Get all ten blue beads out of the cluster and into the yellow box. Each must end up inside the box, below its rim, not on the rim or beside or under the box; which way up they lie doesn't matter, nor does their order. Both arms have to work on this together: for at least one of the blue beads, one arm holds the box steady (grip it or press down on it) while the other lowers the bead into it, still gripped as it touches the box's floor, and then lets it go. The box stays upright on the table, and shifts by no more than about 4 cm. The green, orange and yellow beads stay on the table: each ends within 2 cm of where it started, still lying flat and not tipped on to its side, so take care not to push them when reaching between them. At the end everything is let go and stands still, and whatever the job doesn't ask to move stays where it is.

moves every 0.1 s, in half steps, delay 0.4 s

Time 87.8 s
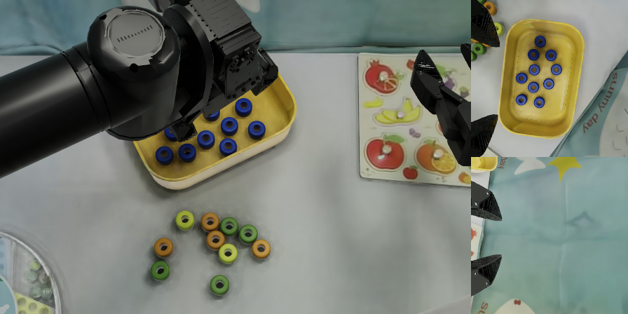C569 R566659351485534593599500516049e631634225 L495679336502599513582491556092e430600273

L492486499
hold
hold
hold
hold
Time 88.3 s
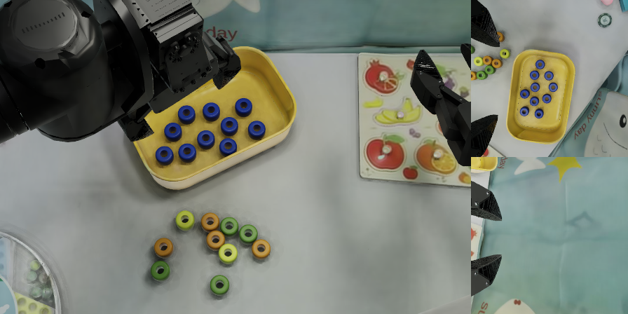C569 R566659351485534593599500516049e631634225 L485665330502599514582490557093e418591267

hold
hold
hold
hold
hold
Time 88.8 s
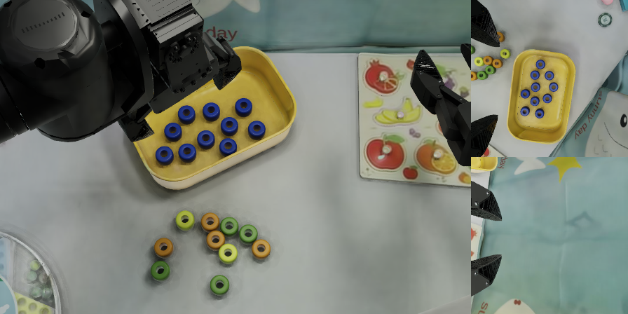C569 R566659351485534593599500516049e631634225 L485665330502599514582490556093e418591267

hold
hold
hold
hold
hold
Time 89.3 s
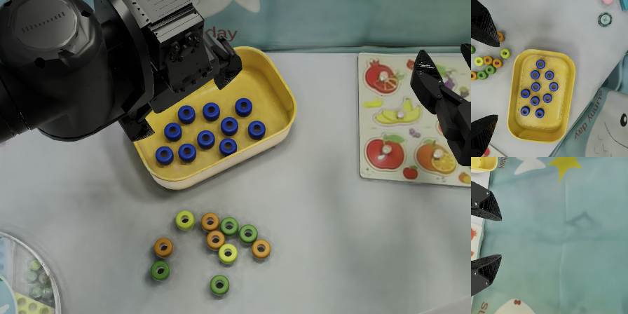C569 R566659351485534593599500516049e631634225 L485664330502599514582490556093e418591267

done
